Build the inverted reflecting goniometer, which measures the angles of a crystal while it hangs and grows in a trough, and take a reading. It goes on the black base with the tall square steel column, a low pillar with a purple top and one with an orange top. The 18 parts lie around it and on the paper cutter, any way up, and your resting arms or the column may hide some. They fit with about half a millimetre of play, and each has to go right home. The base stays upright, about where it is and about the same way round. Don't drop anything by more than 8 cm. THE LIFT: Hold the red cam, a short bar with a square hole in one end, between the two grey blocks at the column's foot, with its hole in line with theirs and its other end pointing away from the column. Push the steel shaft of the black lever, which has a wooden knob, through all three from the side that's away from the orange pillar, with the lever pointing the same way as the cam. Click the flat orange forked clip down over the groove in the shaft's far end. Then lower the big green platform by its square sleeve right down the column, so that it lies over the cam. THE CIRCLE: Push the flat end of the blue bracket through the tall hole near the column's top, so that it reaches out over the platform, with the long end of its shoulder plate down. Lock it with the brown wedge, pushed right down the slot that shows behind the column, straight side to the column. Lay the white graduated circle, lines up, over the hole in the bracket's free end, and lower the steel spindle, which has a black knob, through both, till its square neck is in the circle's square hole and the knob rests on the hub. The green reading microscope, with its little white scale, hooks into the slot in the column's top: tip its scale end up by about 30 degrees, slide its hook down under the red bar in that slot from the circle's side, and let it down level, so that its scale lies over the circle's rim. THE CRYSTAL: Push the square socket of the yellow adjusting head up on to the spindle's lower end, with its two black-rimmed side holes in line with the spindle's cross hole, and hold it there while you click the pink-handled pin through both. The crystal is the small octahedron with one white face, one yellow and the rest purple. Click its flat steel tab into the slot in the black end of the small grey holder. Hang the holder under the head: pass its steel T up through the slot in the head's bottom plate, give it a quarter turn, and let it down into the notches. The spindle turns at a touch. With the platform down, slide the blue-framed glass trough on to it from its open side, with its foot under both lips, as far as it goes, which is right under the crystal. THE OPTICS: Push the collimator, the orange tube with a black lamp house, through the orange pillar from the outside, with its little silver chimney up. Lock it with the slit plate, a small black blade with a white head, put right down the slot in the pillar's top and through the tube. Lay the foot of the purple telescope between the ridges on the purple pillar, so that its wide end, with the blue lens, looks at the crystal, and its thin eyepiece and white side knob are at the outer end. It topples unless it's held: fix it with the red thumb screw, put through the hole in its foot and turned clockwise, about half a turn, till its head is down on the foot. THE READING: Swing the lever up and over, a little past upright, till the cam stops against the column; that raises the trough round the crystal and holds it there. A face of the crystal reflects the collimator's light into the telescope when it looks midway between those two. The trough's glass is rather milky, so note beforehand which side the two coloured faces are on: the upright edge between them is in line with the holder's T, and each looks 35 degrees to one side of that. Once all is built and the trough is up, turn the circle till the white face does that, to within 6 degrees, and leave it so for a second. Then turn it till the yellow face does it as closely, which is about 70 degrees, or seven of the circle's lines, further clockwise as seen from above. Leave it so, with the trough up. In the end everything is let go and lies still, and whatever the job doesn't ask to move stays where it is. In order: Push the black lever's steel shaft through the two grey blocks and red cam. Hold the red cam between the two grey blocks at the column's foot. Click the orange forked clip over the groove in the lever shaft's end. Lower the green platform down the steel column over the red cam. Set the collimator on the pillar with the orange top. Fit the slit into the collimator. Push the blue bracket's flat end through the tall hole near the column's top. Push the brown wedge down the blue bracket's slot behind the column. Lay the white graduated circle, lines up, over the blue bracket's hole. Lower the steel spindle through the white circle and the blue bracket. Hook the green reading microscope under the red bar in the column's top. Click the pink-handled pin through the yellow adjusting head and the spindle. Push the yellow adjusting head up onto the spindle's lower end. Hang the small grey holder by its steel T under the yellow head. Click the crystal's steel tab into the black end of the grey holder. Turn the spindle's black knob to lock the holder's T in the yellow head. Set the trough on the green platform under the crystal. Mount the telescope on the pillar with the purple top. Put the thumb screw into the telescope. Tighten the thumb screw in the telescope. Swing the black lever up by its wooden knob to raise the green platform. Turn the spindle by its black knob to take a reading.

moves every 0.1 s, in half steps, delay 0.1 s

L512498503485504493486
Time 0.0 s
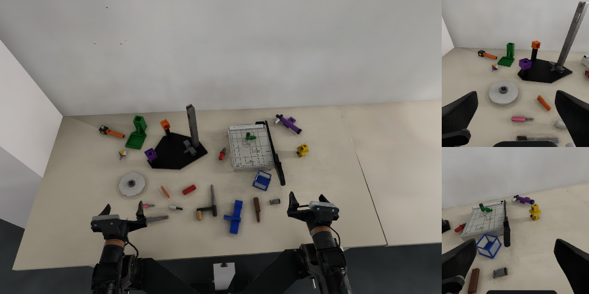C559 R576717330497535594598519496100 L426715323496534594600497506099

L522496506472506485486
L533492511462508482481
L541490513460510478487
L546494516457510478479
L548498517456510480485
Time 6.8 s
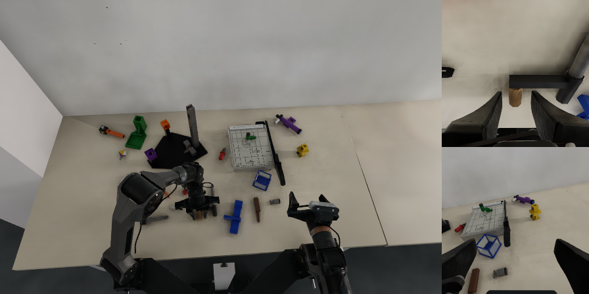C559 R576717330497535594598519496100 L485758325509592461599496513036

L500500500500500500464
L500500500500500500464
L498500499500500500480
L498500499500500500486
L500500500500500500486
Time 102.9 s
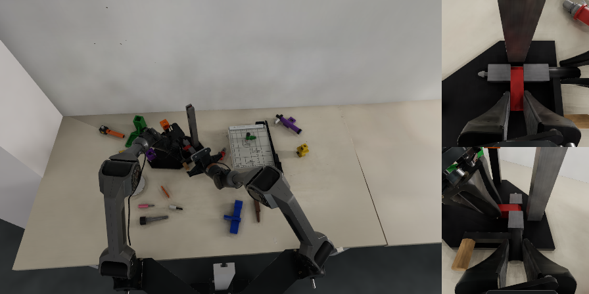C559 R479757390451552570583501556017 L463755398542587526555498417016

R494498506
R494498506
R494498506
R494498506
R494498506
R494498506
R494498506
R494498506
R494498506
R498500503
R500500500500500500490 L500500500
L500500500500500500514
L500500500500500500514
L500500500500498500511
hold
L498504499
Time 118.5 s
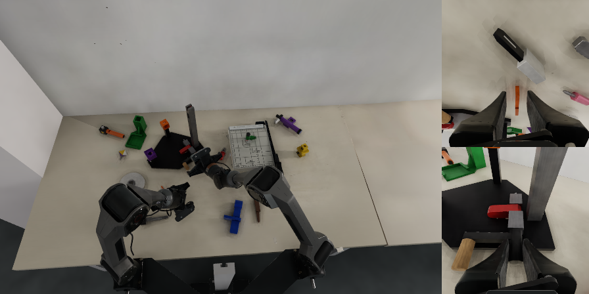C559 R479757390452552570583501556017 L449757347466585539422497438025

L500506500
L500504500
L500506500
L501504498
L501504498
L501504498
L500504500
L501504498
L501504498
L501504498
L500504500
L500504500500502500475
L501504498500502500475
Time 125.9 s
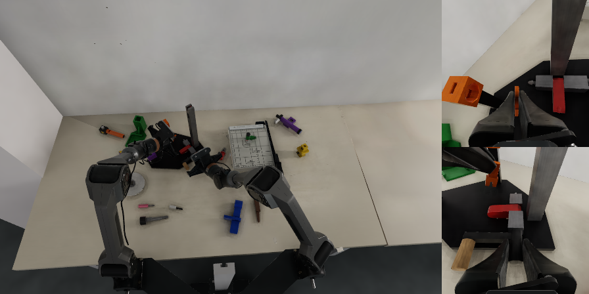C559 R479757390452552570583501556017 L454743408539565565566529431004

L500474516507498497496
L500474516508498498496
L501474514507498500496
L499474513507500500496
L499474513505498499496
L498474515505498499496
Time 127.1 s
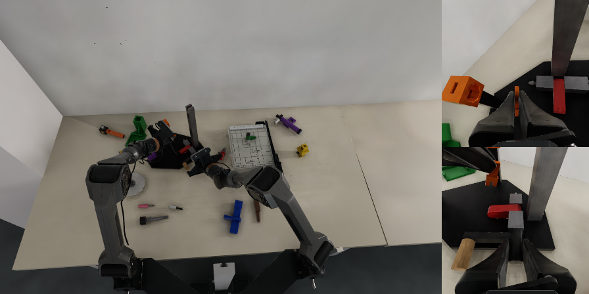C559 R479757390452552570583501556017 L454743409539565565566529431004

L499452525513498498496
L501458522513500498496
L500460519510498499496
L501468514508498498496
L500474512505498499496
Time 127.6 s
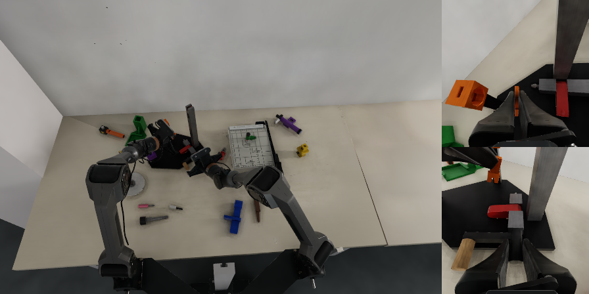C559 R479757390452552570583501556017 L454741410539564566566530431004

L498476511505498499496
L498480508
L499484506503500499496
L499484506
L500482507
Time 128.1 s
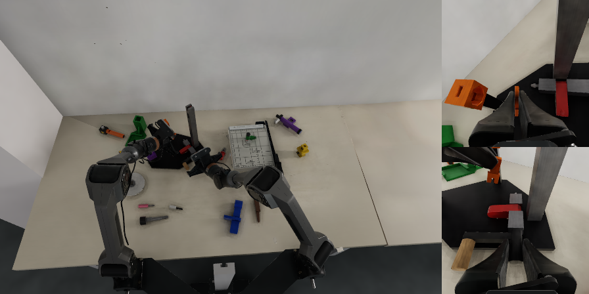C559 R479757390452552570583501556017 L454742409540565565566530431004

L499480509
L499480509505498499496
L499480509505498499496
L499480509505498499496
L498480511505498499496
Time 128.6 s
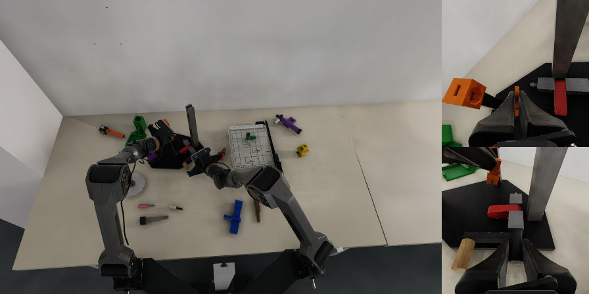C559 R479757390452552570583501556017 L454742409540565565566529431004

L498480511505498499496
L499478509505498499496
L499478509505498499496
L499480509
L498480511505498499496
L498478511505498499496
L498478511
L499474513507500500496
L500468516509500501496
L500464516510500499496
L499462518510500499496
L499462518510500499496
L499462518510498499496
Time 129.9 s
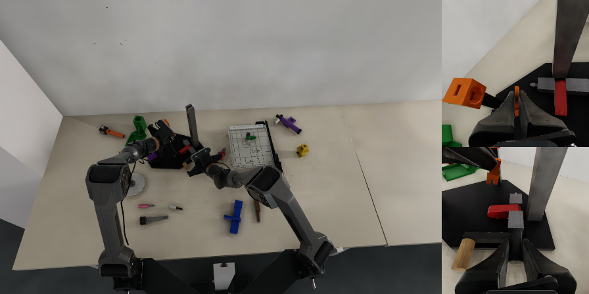C559 R479757390452552570583501556017 L454742409540564566566530431004

L499470513509500501496
L500474512507500500496
L499478509
L500482507505498499496
L500482507
L500480507
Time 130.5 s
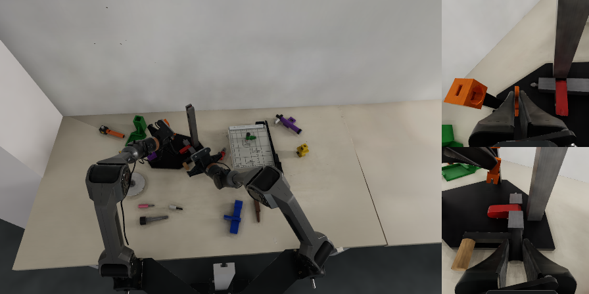C559 R479757390452552570583501556017 L454742409539564566566530431004

L499480509
L499480509
L498478511
L498478511
L501478510
L501478510
L499478509
L498478511
L498478511
L499478509
L499478509
L512478514504504486496
L524476519504510474496
L531474521502514466496
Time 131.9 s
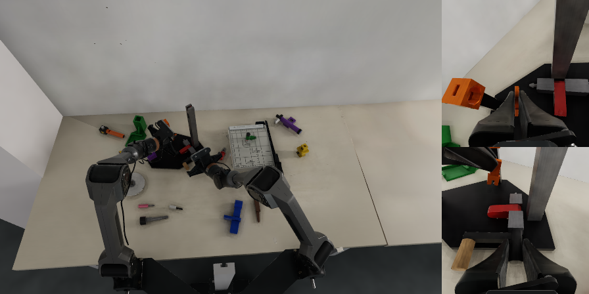C559 R479757390452552570583501556017 L455742409544563564566526430004

L530470520503514464496
L523470516504510474496
L521470512503510476496
L519468511503510476496
L517468510503510476496
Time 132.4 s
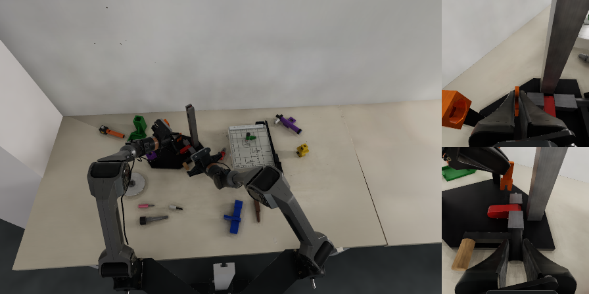C559 R479757390452552570583501556017 L460742410561554559564510424004

L516470508501512475496
L516470505499514474496
L514470504500512477496
L508472507502506485496
L505474508504502493496
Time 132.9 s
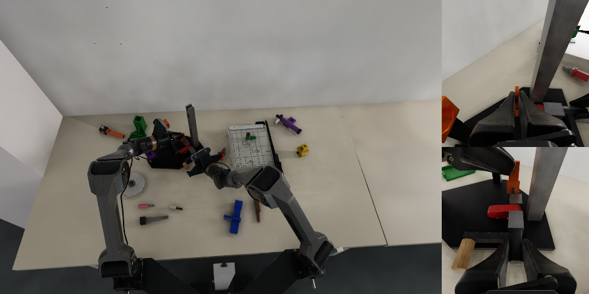C559 R479757390452552570583501556017 L463741409572546552560497420004

L503474511507500497496
L500474512508500498496
L500474512508500498497
L500474512507500500496
L502474513507500500496
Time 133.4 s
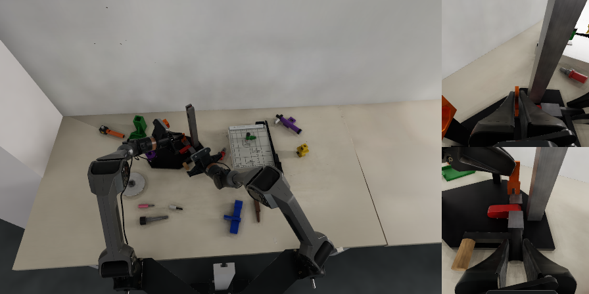C559 R479757390452552570583501556017 L463741409573545551559497419004

L500474512507500500496
L500474512507500500496
L499474513507500500496
L499474513508500498497
L499474513508500498496
L502474513507500500496
L502468515508500498496
L500460519511498497496
L499458521513498498496
L501456522513500498496
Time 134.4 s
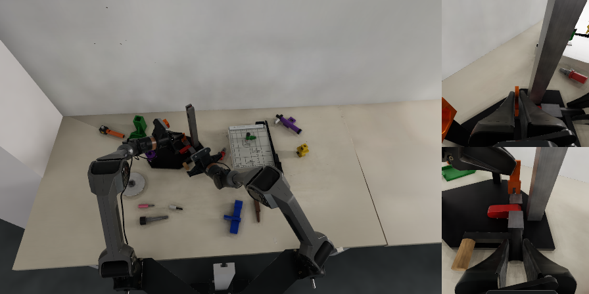C559 R479757390452552570583501556017 L463741409573545551559497419004

L499456521513498498496
L500460519511498497496
L500470512508500498496
L499474509505498499496
L499474509505498499497
L500480507
L500486504503500499496
L499484506
